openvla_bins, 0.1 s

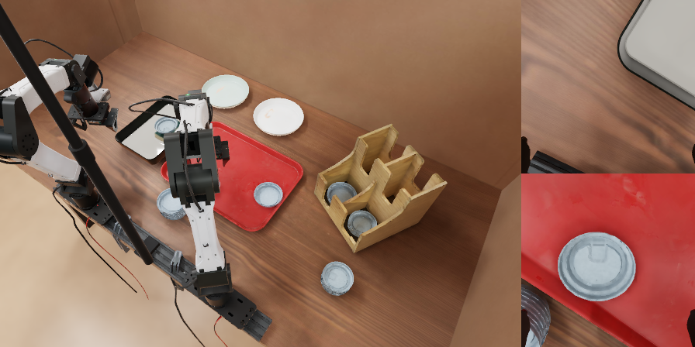R -160 -25 1071, 1 58 81, 99 -12 7, 95. L -506 -144 1126, -2 49 87, 100 7 -2, 95. Camera 965, 0 -58 -81

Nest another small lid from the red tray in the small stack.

128 128 128 128 128 128 255 128 128 128 128 128 128 255
